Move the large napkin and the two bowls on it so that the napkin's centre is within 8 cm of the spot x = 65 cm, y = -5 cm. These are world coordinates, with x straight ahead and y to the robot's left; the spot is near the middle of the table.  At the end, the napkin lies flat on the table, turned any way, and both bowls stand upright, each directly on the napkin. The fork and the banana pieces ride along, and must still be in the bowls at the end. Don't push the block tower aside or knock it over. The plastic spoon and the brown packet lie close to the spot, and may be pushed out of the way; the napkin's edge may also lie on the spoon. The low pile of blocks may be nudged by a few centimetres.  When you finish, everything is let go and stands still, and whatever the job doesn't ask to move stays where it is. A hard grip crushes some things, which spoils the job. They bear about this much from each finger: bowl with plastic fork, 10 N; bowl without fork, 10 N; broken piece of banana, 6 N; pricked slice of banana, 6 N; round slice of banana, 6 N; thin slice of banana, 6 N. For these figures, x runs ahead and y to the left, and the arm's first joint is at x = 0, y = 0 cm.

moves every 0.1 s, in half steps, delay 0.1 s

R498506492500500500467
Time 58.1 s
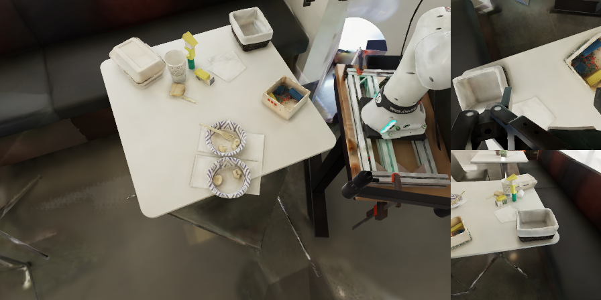C563 R558649466513597521505521402088e658563403

R494512483499500502467
R484530459496502503470
R473544437495504504481
R460566404494506506492
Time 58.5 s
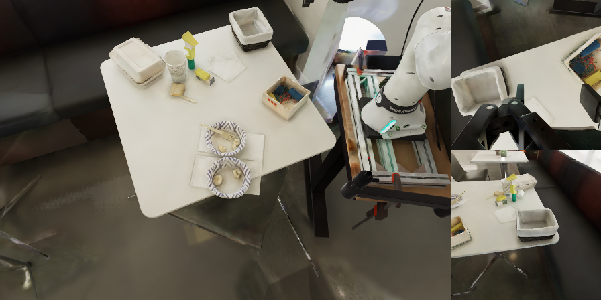C563 R558651463513597521505520402060e658563403

R451584383492508507500
R443598365489510508500
R439606358488510509500
R440610357488512509500
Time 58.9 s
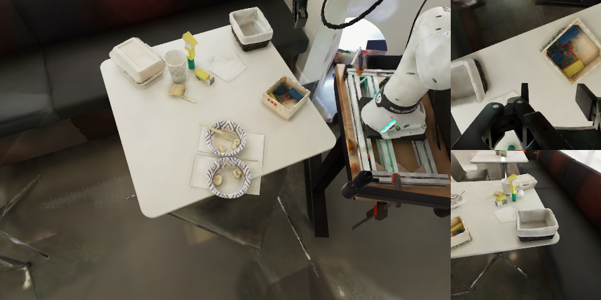C563 R550664444510598516501516401056e654562404

R440610357489512508500
R440610357489512508500
R439610356487512507500
R439612356487512507500
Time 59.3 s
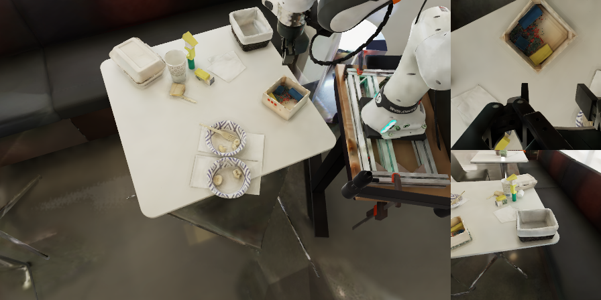C563 R543678425507599512497512401056e647561404

R439612356487512507500
R439614358487514507500
R439618358484514507500
R442624367485514506500
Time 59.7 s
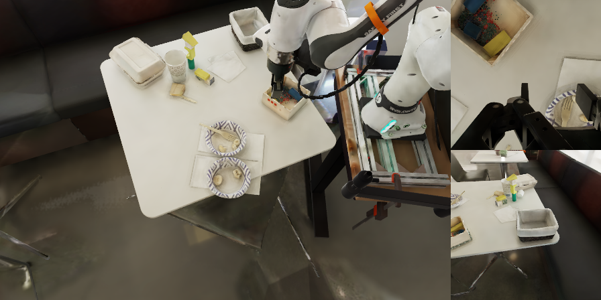C563 R535693403503600506492506401056e632562403

R443630376488512505500
R446638392492510502500
R448644400494506499500
R454636422
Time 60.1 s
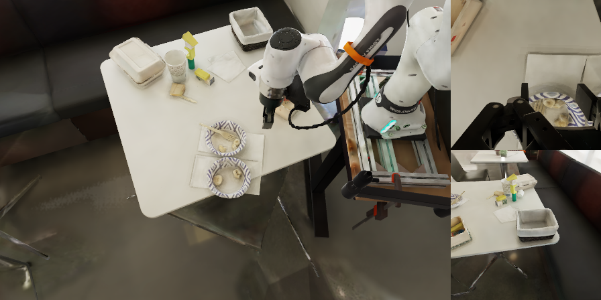C563 R530711386499600501488501401056e614566401

R459626438
R463598459
R469572473
R475542488
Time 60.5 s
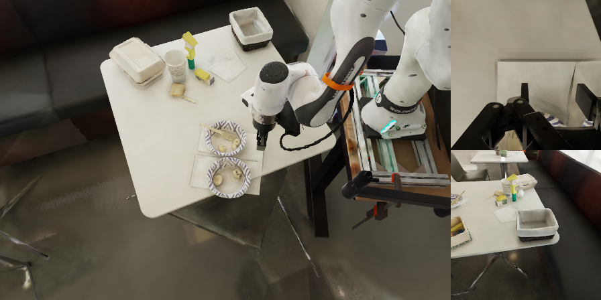C563 R527729376501600499487499401056e597574398

R478520494
R482508499
R484502500
R487502502
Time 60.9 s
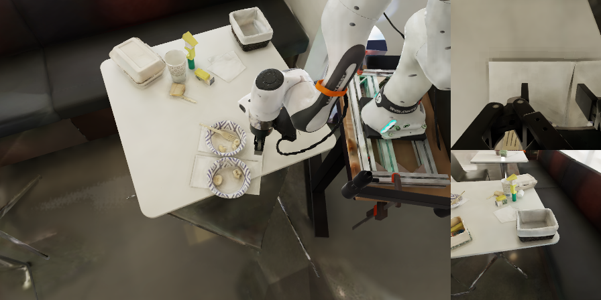C563 R525731375501600499487499401056e593576397

R489502503
R490504501
R494504499
R497504498
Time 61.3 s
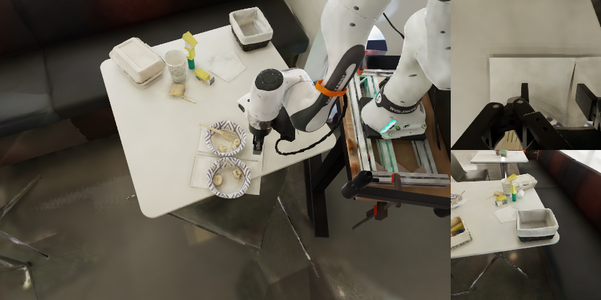C563 R524731375501600500486500401056e593576397

hold
hold
hold
hold
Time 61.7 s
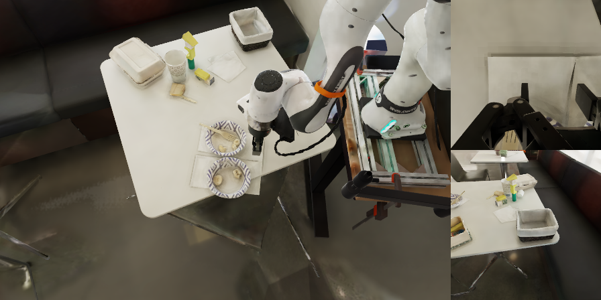C563 R524732375501600500486500401056e592577396

hold
R499504502
R498514503
R498532503
R496550503
R496554503
R496554500
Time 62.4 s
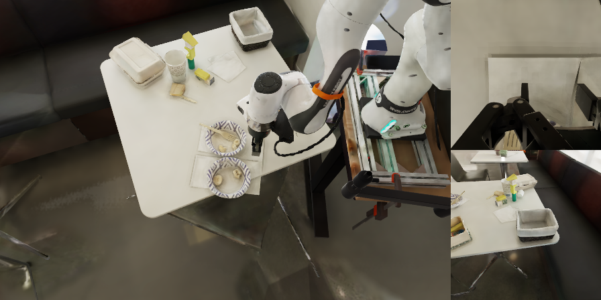C563 R524735376500600500486500401056e590579396

R496542500
R495532497
R495524497
R497518498
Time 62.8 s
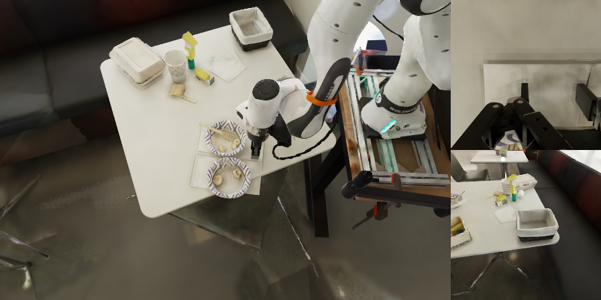C563 R524742376501600500486500401056e585583395

R497516498
R498516499
R496514507
R497512514501500498500
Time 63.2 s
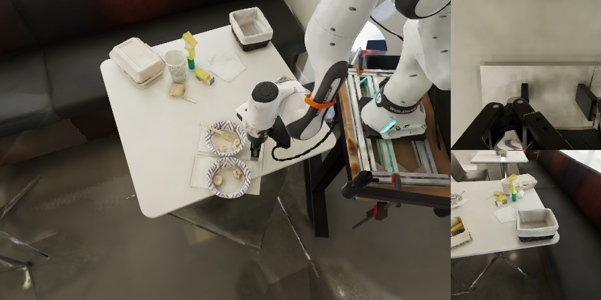C563 R523744376501600500486500401056e584584395

R492512535
R490514554502500497500
R489514572
R491516582
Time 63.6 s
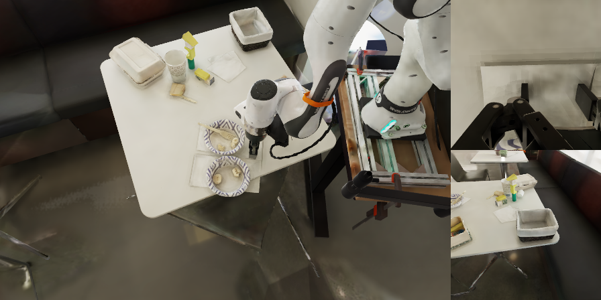C563 R521744380500600500485500401056e583584397

R492516587500500496500
R494516588
R497518588498498495500
R498518586498498495500
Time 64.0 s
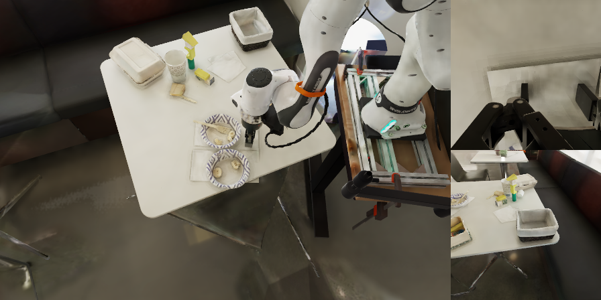C563 R519744391499600501484501401056e583585401

R499520584498498495500
R498520581499498493500
R499520580499498493500
R501522581499498493500
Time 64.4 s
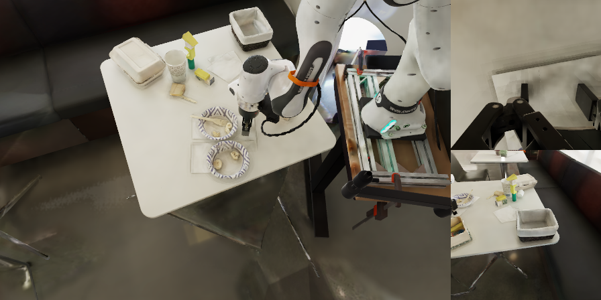C563 R517744403499600501483501401056e582585407

R502520582498500492500
R503518584498500492500
R503520584498500492500
R501518583498498492500
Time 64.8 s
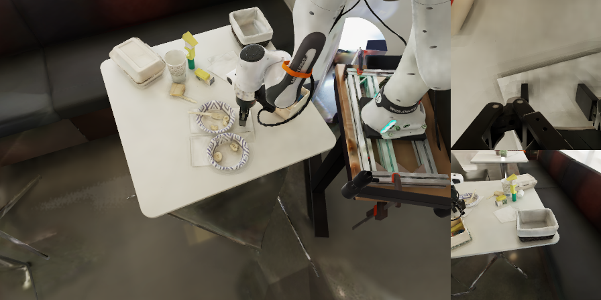C563 R514744416498600501482501402056e582586412

R503516577498498492500
R503516568496498491500
R505516556496498491500
R507518545496498491500
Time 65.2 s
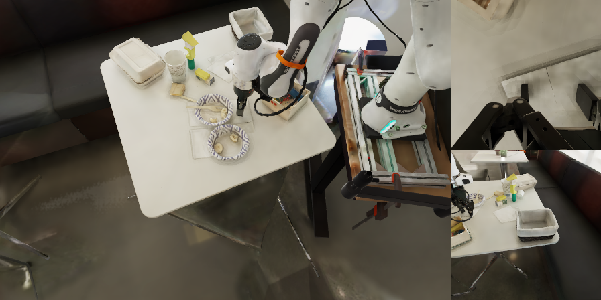C563 R513744425498600502481501402056e582587417

R506518535496498491500
R508520527495498493500
R509520525495498493500
R510520524495500493500
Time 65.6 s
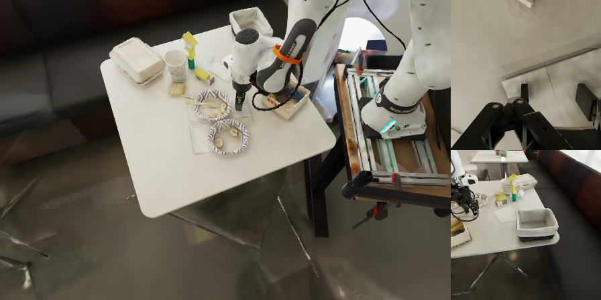C563 R512744431499600502481501402056e582588419

R511522518495500493500
R511520518495500493500
R511518518495498493500
R513518518495498493500
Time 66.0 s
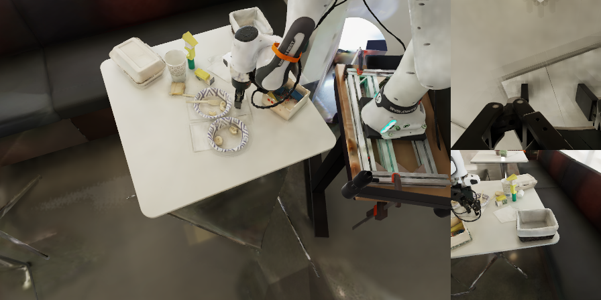C563 R511744434498600502481502402056e582588420

R513518514495498493500
R513518510496498491500
R513516505494498490500
R514518503493498492500
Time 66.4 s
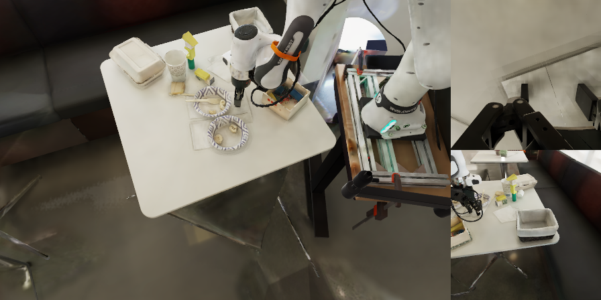C563 R511744435498600502481502402056e582588421

R500500500500500500500
hold
hold
hold
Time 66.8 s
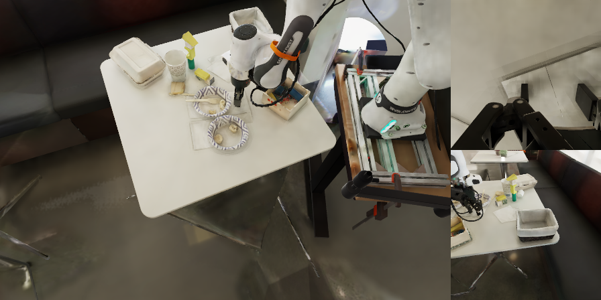C563 R511744435499600502481502402056e582589421

hold
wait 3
R503490499498500499533
R503478499498500499533
R507444499497500498529
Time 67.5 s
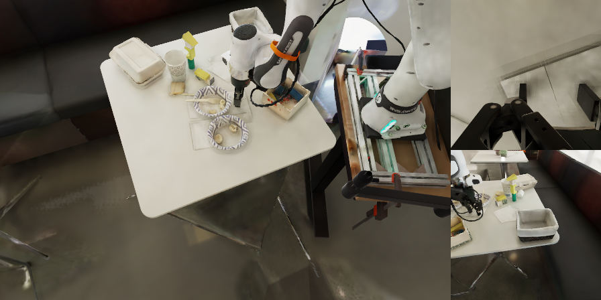C563 R511744435499600502481502402069e582588421

R513412498495500497519
R527374497493500496510
R543348492493500496500
R558344487493500496500
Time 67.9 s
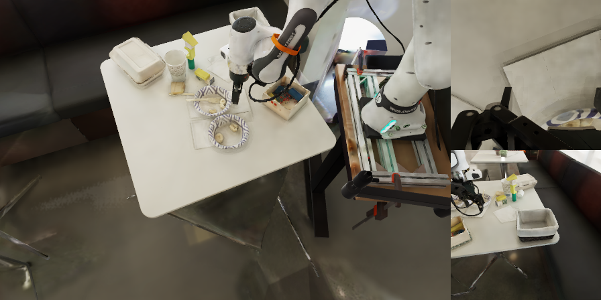C563 R509735437498600502481502402089e586584420

R569350484494498494500
R566382480494498494500
R560412479494498494500
R550448480493498496500
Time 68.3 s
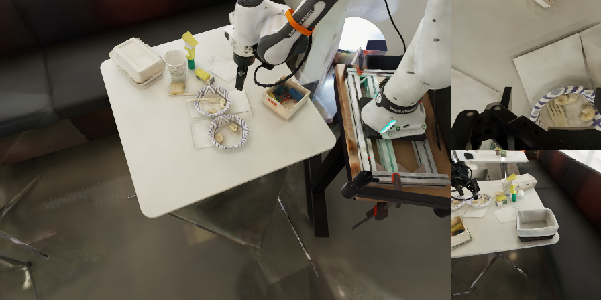C563 R513716437498600503480502402089e599574417

R542472482493498496500
R534486485493496496500
R528490486494496494500
R524490486493498496500
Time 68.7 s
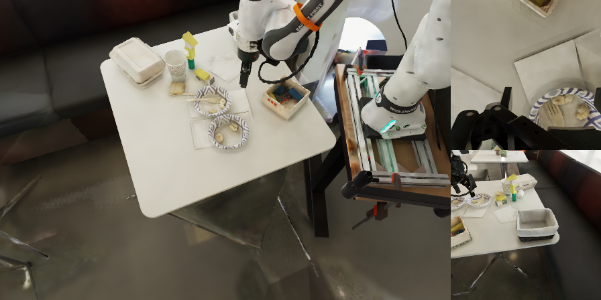C563 R515713436498600503480502402089e604571415

R523488488493498496500
R520488488495498497500
R516488493
R509492496
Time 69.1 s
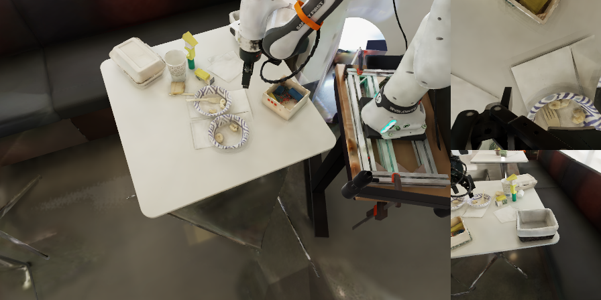C563 R518712435500600500481500402089e605570415

R504496497
hold
hold
R497504501
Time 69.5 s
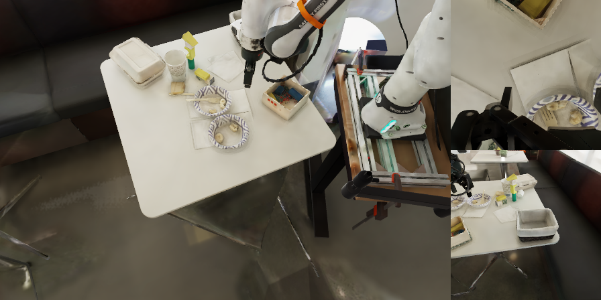C563 R519711434500600500481500402089e606569415

R497504501
R497504501
R497504501
R497504501
R497504501
R497504501
R497504501
R497504501
R497504501
R496502503
R496502503
R495500502
R495500502
R495500502
R495500502
R496500503
hold
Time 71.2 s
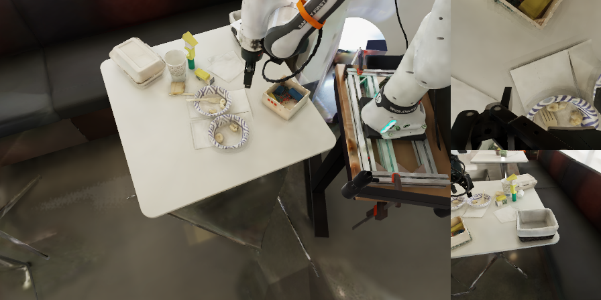C563 R519711434500600500481500402089e606569415

hold
hold
hold
hold
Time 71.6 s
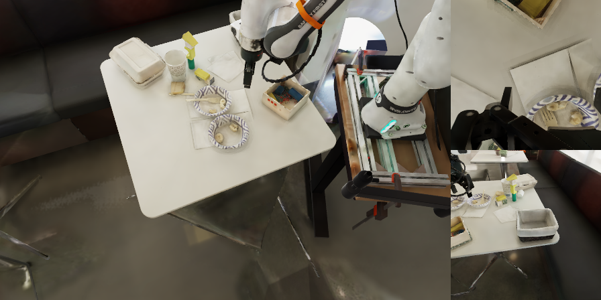C563 R518711434500600500481500402089e606570415

hold
hold
hold
hold
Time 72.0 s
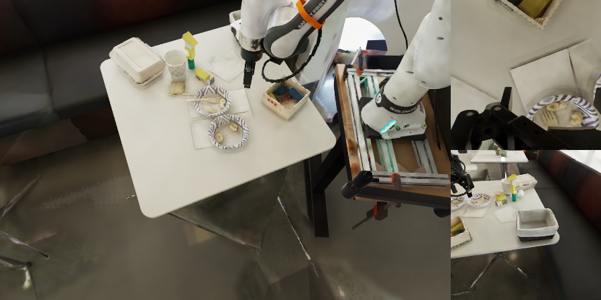C563 R518711435500600500481500402089e606570415

done
